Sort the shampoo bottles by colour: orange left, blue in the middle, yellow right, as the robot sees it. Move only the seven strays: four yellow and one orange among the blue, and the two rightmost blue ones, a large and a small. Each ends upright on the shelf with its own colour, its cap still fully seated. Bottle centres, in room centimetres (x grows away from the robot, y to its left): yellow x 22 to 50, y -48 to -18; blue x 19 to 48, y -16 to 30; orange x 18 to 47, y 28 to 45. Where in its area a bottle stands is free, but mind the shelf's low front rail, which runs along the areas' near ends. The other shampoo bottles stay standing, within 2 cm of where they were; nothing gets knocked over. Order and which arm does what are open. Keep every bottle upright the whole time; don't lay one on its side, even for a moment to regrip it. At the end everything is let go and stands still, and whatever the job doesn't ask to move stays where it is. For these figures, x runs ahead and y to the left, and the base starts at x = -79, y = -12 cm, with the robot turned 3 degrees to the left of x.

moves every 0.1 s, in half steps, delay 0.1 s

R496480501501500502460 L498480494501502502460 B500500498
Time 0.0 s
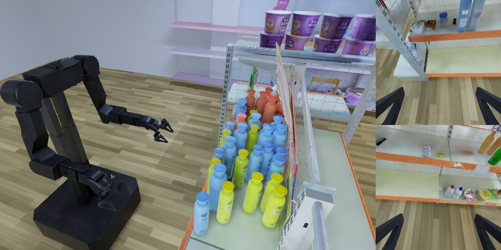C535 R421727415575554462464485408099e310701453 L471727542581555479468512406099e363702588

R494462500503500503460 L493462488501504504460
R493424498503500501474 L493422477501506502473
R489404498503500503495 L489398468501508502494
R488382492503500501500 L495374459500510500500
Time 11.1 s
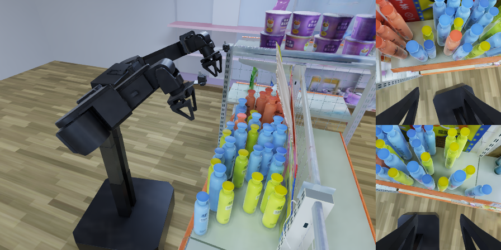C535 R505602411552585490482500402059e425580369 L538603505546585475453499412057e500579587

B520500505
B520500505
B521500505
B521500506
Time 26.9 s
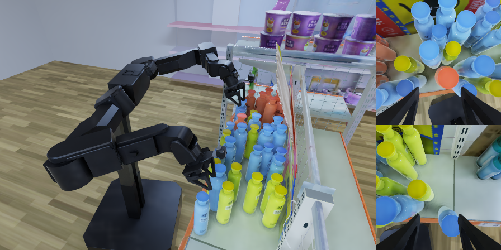C535 R516638366555581480467500406053e416601360 L563629478545585474450500413057e525586563

R488506500498504498500 L509522491
R490506497498504498500 L507520489
R488508498 L504524487
R487510496500504500500 L505524489
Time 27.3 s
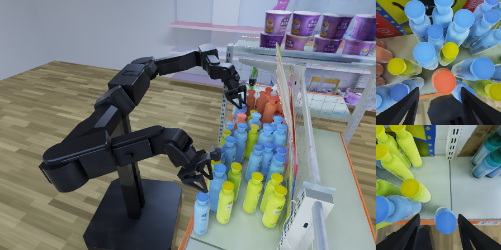C535 R514638364556579477462500407053e412603360 L564631476545585473450499413057e526588561

R489508495498504500500 L507522489
R490508497498504500500 L505522489
R488510498 L503522490
R492508503 L503520495
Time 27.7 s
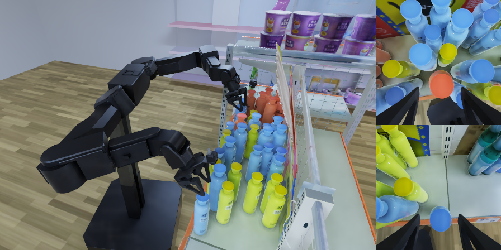C535 R512639362556579475458500409053e411604360 L564633474545585473450499413057e526589559

R497506505 L504516499
R501506506 L504512499
R501504506 L504512499
R501506506 L504512499
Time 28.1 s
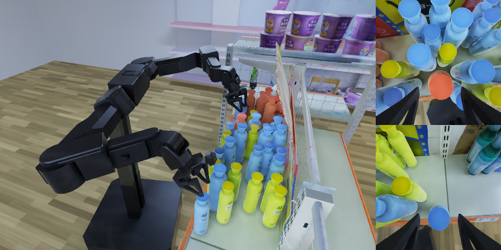C535 R511639361556579474458500409053e410604360 L565634474545585473450499413057e526589558

R501502504 L502512500
L500510498
L500506498
hold
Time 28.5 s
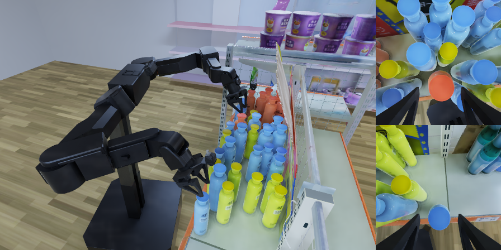C535 R511640362556579474458500409053e410604360 L565635474544586474450499413057e527590558

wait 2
R500514502 L500514498
R500530500 L500526498502502500500
R496542503 L497536496
R492542501 L498532498
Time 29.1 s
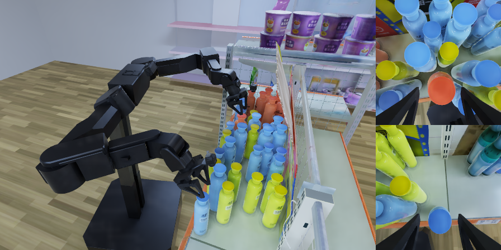C535 R512644362557578474459499409053e410604360 L565639473544586474450500413057e527592558

R492534501 L497524496
R492522499 L498514498
R494520499 L496512499
R496520499 L498510498
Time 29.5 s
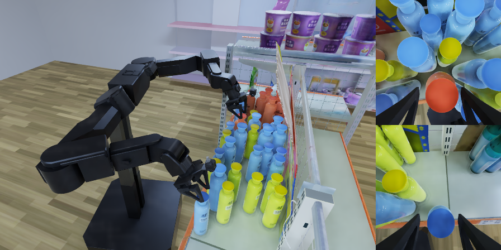C535 R512647362556578474459499409053e411604360 L566642473544586474450500413057e528595557

R494526499 L496514499
R494524499 L494516499
R494522499 L494514499
R494518499 L494510499
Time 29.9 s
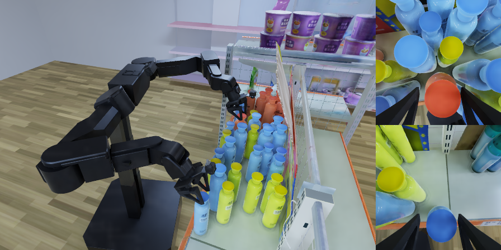C535 R512650362557578474460499409053e411604360 L566645473544586474450500413057e528596557

R494514499 L494506499
R494508499 L494502499
R494506499 L494500499
R494506499 L494500499
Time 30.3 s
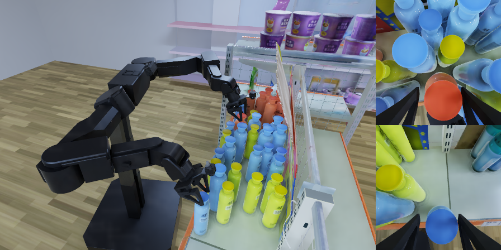C535 R512651362556578474459499409053e411604360 L566646473544586474450500413057e528597557

R494506499 L496500499
R496506499 L496500499
L496500499
L496500499
L496500499
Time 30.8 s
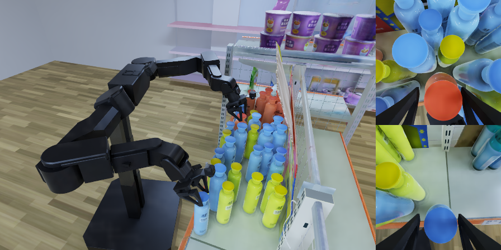C535 R511652362556579474459499409053e411604360 L566646473544586474450500413057e528597557

L496500499
L496500499
hold
hold
hold
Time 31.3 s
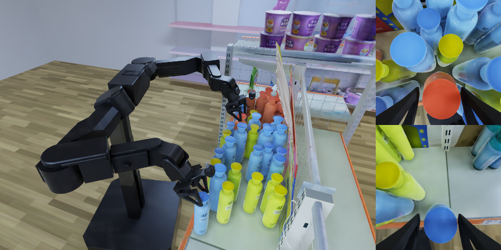C535 R511652362556579474459499409053e411604360 L565646473544586474449500414057e528597557

hold
R500500500500502500460 L500500500498500500460
R500500500500502500460 L500500500500500500460
R500500502500498500462 L500500500500500500460
R502500502500498500463 L500500500500500500460
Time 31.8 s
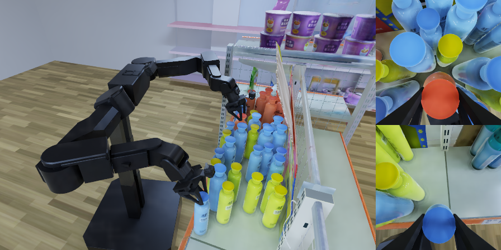C535 R511652362556579474458500409039e411604360 L565646473544586474449500414042e528597557

R500498498500500500463 L500500500500500500460
L502500500500500500460
R506476497 L502496502
R512452496 L502492502
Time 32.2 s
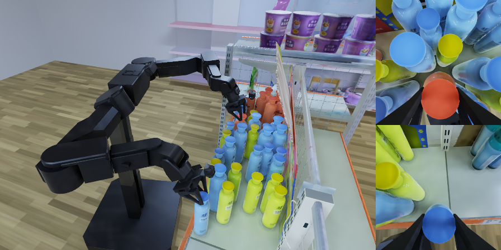C535 R511652362555580475458500409039e411604360 L565646473544586474449500414042e528597557

R527434492499494496490 L504488501
R540418484497488492490 L504482501
R551406475495484491490 L506480503
R554404470496482488490 L506480503
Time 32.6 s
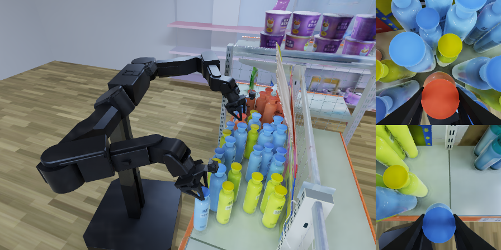C535 R512646362553583481465500406039e411603360 L565646473544586474449500414042e528597557

R554406466496482488490 L506476503
R539430473499490490490 L508476501
R537428477499490492490 L510472503
R538420485499480494490 L510468501
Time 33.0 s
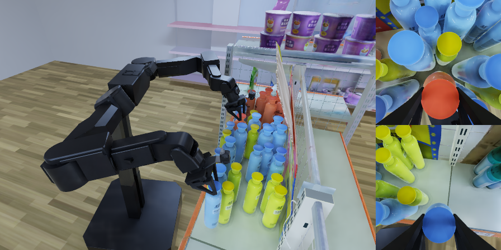C535 R519635358556582488480500402039e415601360 L564646473543587474448500414042e528597557

R549398477499480490490 L512464502
R537418479499490490490 L512464502497498494490
R532422484499490490490 L514460502497496494490
R527420494499482494490 L514458500497496494490
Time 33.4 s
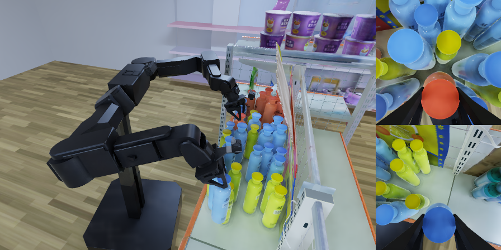C535 R524624357557582496493500400039e420597360 L564646473542587475448500415042e528596557

R535406491499484490490 L514456500495498495490
R533412493498488488490e533482504 L514458500495498495490
R521440493499496492490e520492501 L514460500495496495490
R518460500499496494490 L516458502495496495490
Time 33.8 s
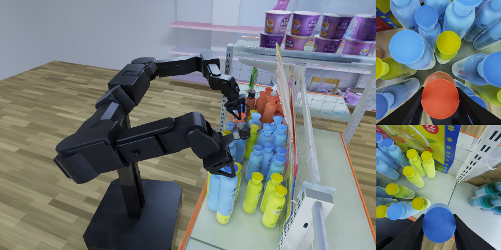C535 R528613356560580501502500400039e424594361 L564645473542587475448500415042e528595557

R515466506500492498490 L514458500497498494490
R517460510499492496490 L514456500495498495490
R517458510499492494490 L516456500495496493490
R513462508499494494490 L516458500495496495490
